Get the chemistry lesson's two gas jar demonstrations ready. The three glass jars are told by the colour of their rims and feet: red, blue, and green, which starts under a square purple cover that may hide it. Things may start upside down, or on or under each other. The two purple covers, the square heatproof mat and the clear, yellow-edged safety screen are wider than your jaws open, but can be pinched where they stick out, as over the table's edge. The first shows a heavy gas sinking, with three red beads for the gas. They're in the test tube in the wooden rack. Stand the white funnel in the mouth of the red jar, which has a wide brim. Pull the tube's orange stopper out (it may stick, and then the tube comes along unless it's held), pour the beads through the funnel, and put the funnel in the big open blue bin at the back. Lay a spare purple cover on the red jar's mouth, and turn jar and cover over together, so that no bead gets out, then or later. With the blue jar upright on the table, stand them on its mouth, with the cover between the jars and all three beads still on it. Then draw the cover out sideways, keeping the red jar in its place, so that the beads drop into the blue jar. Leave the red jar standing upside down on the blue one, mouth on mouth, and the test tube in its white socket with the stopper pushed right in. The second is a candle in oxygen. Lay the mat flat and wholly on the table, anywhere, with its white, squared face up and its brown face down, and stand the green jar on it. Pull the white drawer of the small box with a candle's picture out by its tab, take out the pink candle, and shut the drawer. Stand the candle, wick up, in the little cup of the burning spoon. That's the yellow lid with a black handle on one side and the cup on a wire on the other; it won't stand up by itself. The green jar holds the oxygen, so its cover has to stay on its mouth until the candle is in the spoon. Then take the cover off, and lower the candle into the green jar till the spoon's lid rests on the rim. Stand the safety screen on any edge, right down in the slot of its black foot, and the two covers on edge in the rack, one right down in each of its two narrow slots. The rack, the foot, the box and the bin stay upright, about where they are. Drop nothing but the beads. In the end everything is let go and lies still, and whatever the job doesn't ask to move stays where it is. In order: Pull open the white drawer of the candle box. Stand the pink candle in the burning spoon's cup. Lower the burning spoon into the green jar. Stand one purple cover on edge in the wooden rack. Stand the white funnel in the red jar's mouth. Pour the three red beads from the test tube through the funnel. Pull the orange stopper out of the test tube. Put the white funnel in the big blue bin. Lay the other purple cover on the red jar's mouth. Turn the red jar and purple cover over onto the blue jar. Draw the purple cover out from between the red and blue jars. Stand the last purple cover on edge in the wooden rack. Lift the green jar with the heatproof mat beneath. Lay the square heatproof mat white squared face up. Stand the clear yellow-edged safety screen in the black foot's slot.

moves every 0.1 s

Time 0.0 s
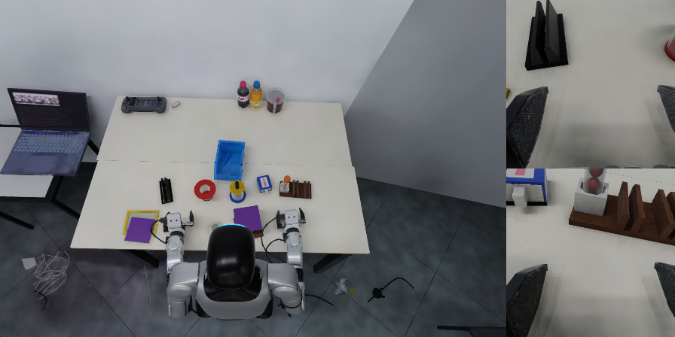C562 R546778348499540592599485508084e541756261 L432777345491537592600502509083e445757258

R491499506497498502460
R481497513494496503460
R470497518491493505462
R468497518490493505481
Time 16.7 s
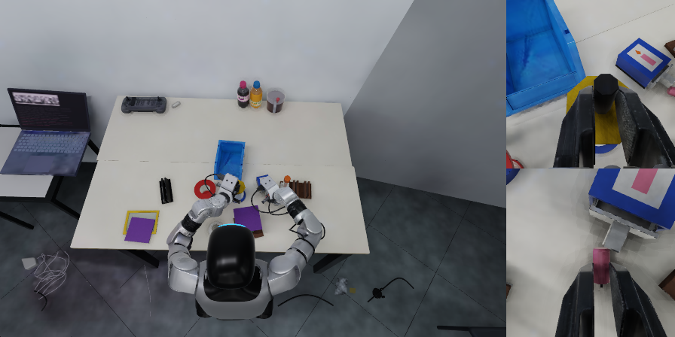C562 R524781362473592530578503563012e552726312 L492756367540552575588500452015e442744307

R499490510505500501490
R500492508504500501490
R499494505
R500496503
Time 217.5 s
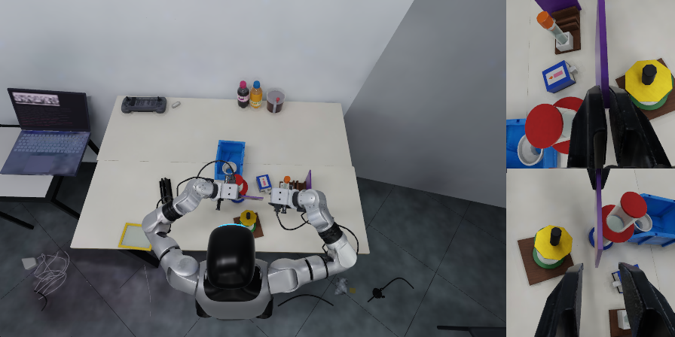C562 R520726340431567527508470595028e571712289 L494734344574566514490530405005e428718313

L500498501
hold
hold
R494506503
R489510506500501501500
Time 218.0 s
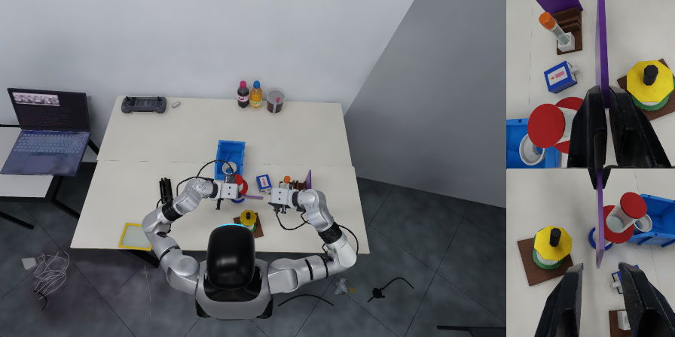C562 R519726341431567527508470595028e571712289 L494734344574566514490531405005e428718313

R489511507
R491511505
R492510505
R492510504
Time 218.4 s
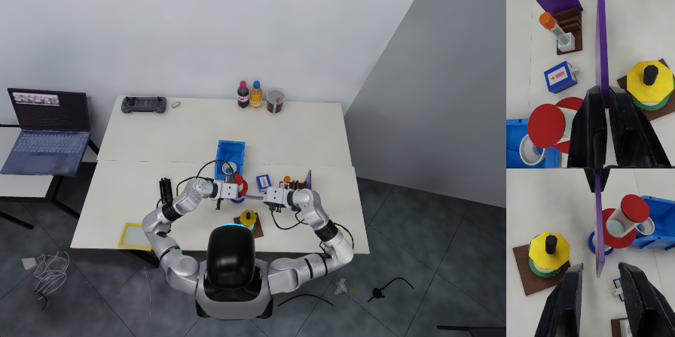C562 R516730342430566527510471595028e570714292 L494734344574566514490531405005e428718313

R494507503
R495506503
R494505503
R493506503
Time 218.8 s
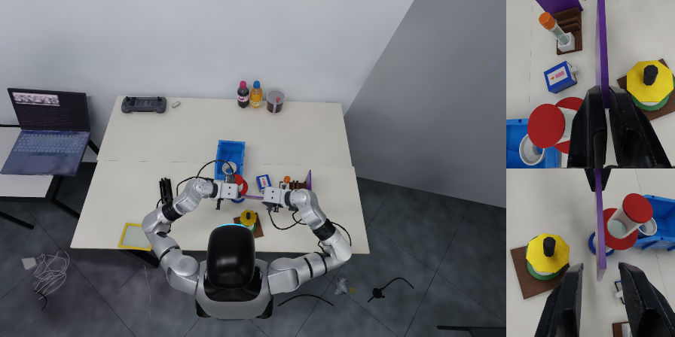C562 R514732343430566527510471595028e569715293 L494734344574566514490531405005e428718313

R493506504
R494505503
R496503502502500499472
R498501501502500499472
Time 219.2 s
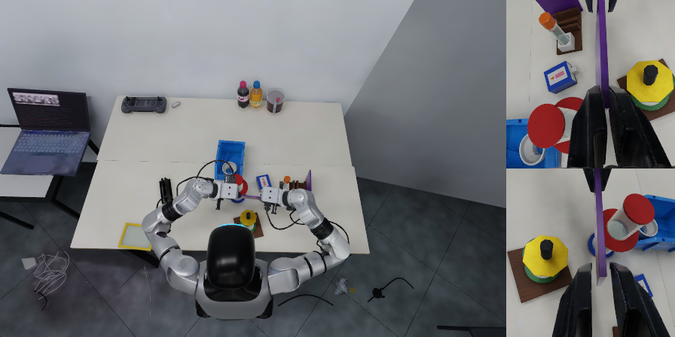C562 R513733344431566528510471595010e569716295 L494734344574566514490531405005e428718313

R498500500502499499486
R499500500501499499495
R499500501501500499495
R499500500501500500495
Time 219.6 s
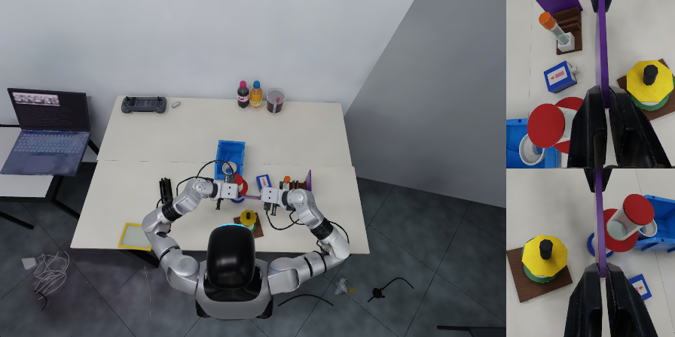C562 R512733344431567528510470595005e569716295 L494734344574566514490531405005e428718313

hold
hold
hold
hold
L500500500500500500522
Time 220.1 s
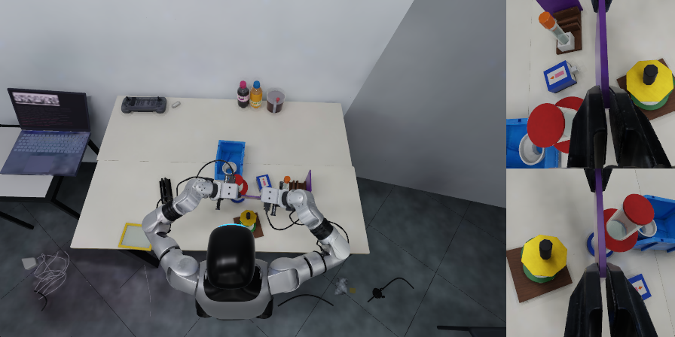C562 R512733344431567528510470595005e569716295 L494734344574566514491531405007e428718313

L500500500500500500522
L500501499499500500516
hold
hold
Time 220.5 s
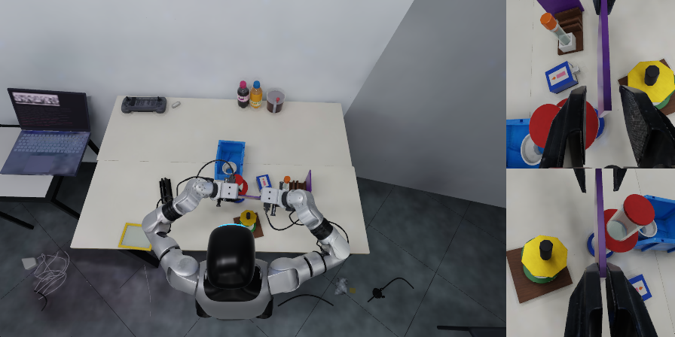C562 R512733344431566528510470595005e569717295 L494733344574566514491531405025e428718313

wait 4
L490492497
L481483496
R506500503500504502496 L477491491498496496540
R513500505501508505496 L481504485496494492540
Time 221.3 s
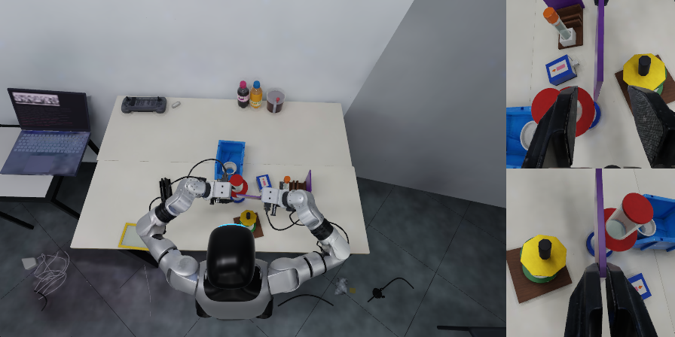C562 R513734344431566530512470595005e569717293 L488732342575565515495528404047e424718309

R519499508501513508496 L491520482494491488540
R521495509503515510496 L500526483495490487521
R516493508503512508496 L504520488497493490509
R517492509504513508496 L505521489498493491500
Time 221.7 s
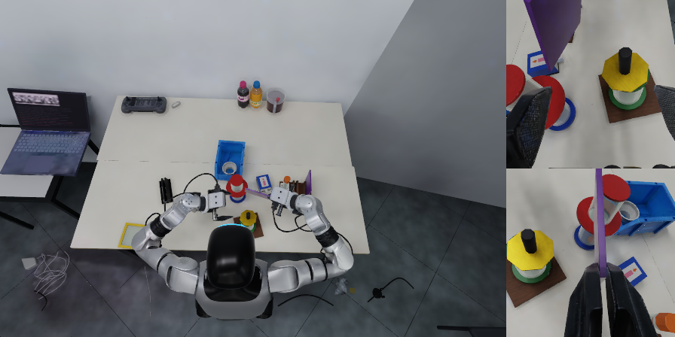C562 R520734346431559542531472591005e571719287 L487741337581556519509520402077e420728300

R519492510503514509496 L505525489497491490500
R517494508502512508496 L505523488496493491500
R516492508502513508496 L505522489497493490500
R518493509501515508496 L505527488497492489500
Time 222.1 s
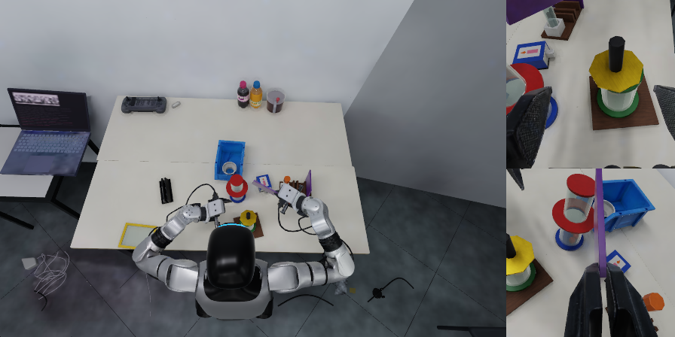C562 R527733349434552554548474584005e572722283 L488751333585548524522510403078e419737292

R515496507500513507496 L504524489497493491500
R515494507500514507496 L505522489498494492500
R518493509499517508495 L505525487497494492500
R519492509497520509495 L505527486496494491500
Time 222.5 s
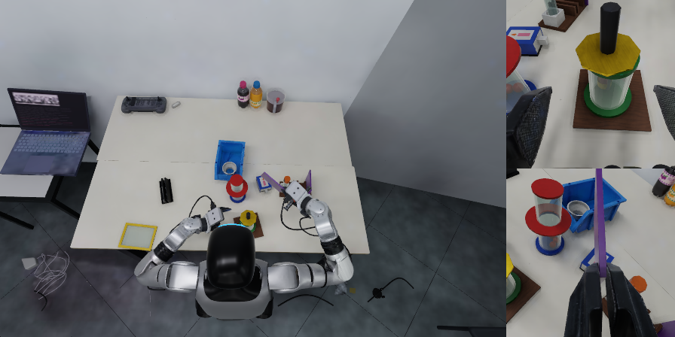C562 R534731353441546567566479572005e571724282 L488760330586540531533502406078e420743281

R519492510496521509495 L505522488497495493500
R518493508495521508495 L505512491499498496500
R518494507494521508495 L504506493
R520496504492522506495 L504502494
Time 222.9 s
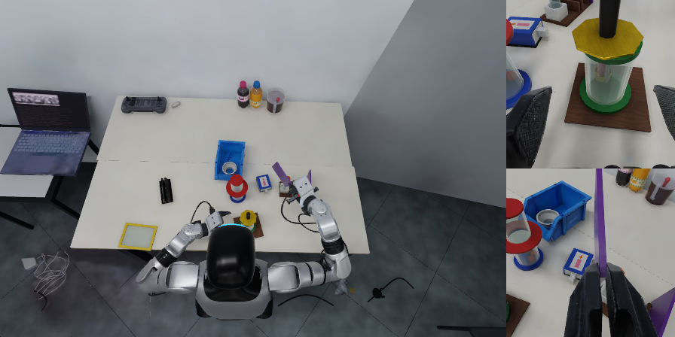C562 R540727356456544579584489553005e570726284 L489764329586536535537500407078e422746277

R521498502491522506495 L504501493
R521503499489521505495 L504501493
R521506497488520504495 L504501493
R519513499487519502495e504485500 L504500494
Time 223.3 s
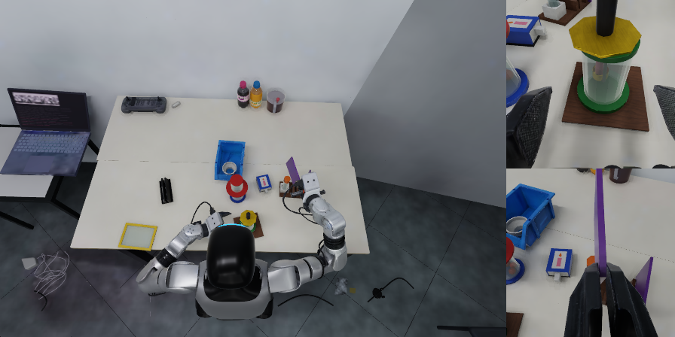C562 R549726357476550583596497529005e569725290 L489764328587536534537499407078e422746276

R516518501486518502495e507480493 L503500496
R510529508486518502495 L502500498
R504537513486517503495
R501531510489511501495
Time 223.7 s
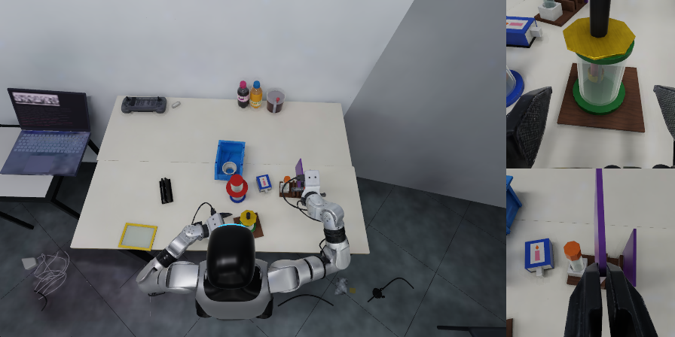C562 R553735360493562579600501507005e570722290 L490764327587536533536499407078e422746276

R501530508490509500495
R501528508492508500495
R500527509493507500495
R501523507494506499495
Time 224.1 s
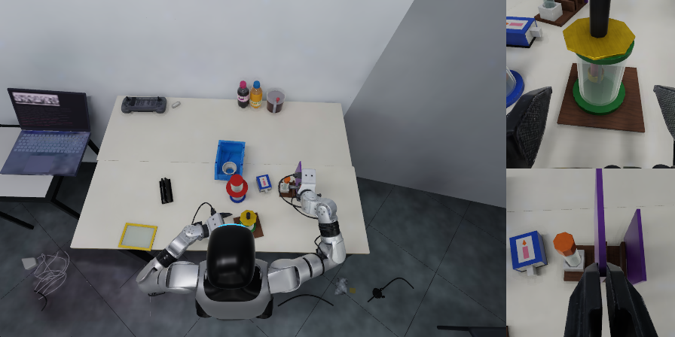C562 R553744362500569573600503498005e567724294 L490764327587536533536499407078e422746276

R502514505496504498495
R500511503497502498495
R500510502e494511505
R499510502499501499495e493513504
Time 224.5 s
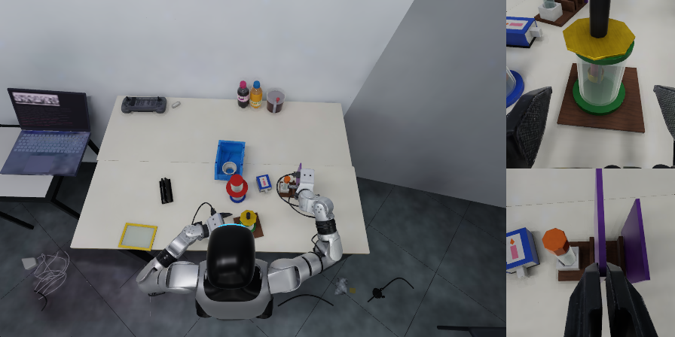C562 R553748363502571570600502494005e566727295 L490764327587536533536499407078e422746276

R500508501
R504506501
R501508500
R499507501500500499495
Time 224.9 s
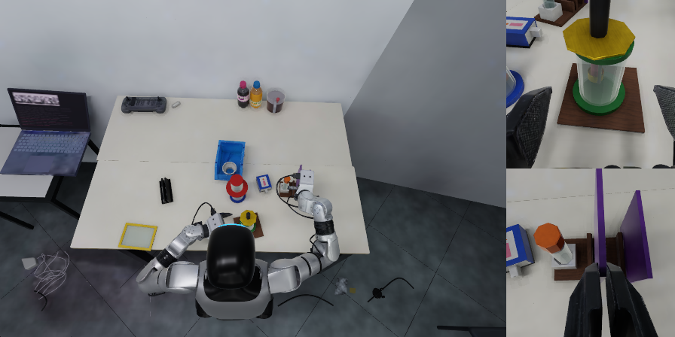C562 R554752363505572569600501492005e565729296 L490764327587536533536499407078e422746276

R498503501
R497499502
R498499501
R497499501
R497499501
R497499501
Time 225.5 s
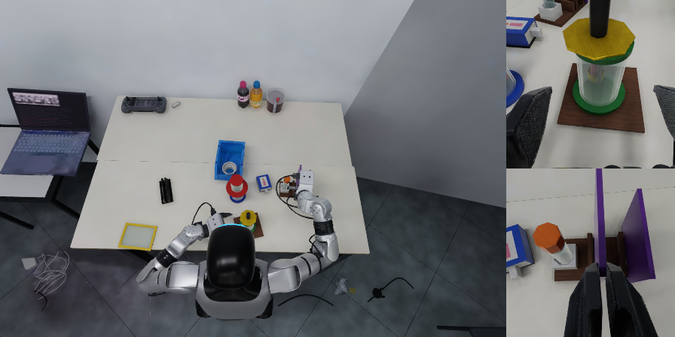C562 R554752364504572569600502492005e564730296 L490764327587536533536499407078e422746276

R498499500
hold
hold
hold
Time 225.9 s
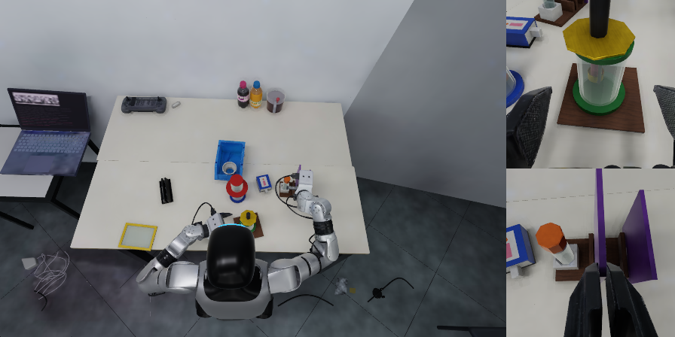C562 R554752364504572570600501493005e564730296 L490764327587536533536499407078e422746276

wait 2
R501505501
R502509501500499499495
R502511501
R501511500
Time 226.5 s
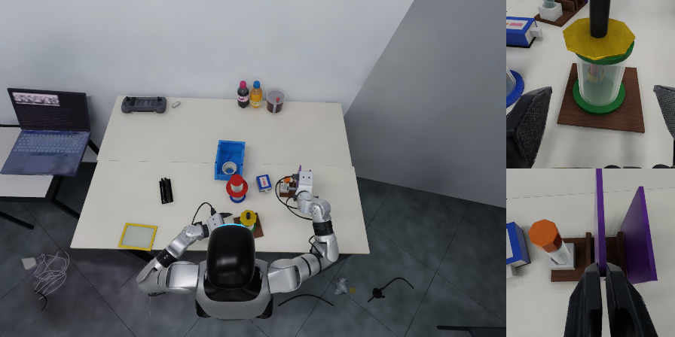C562 R554754364505571570600500493005e564731295 L490764327587536533536499407078e422746276

R500507500
R500507500
R500508500
R500510500
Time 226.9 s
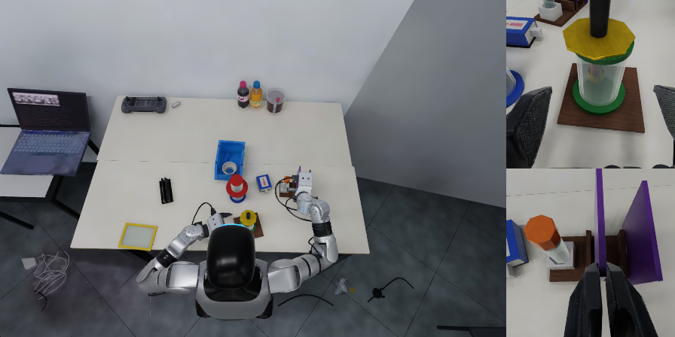C562 R554756364505571570600500493005e564732295 L490764327587536533536499407078e422746276

R500510500
R500508499
R500505499
R500502499
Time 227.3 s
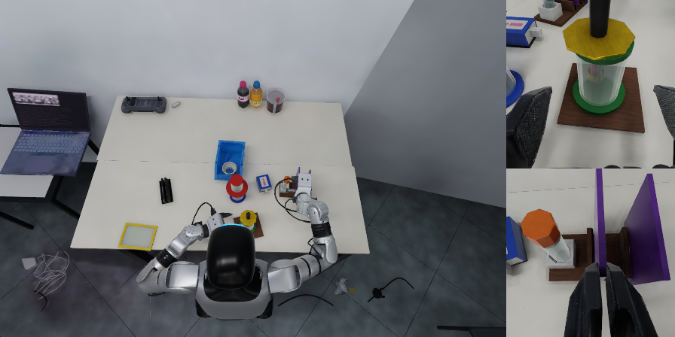C562 R554758364504571570600500494005e564733294 L490764327587536533536499407078e422746276

hold
hold
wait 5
R501502500 L510504503
R501505500 L520508507
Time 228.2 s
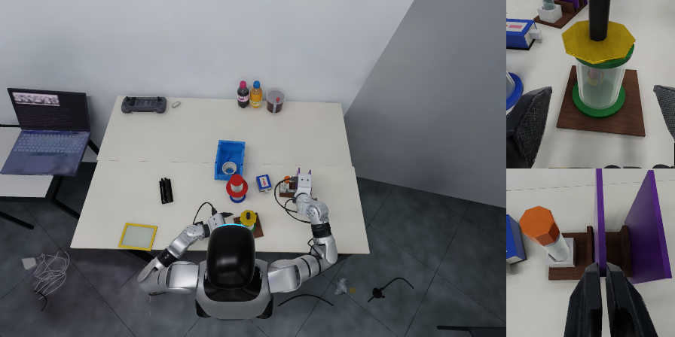C562 R554759364504572570600500494005e564733294 L492764328587535533536500407078e423747277

R501507500 L527514509
R501508500 L527519510
R500506500500500500519 L524517508
R500503500500500500519 L519514506
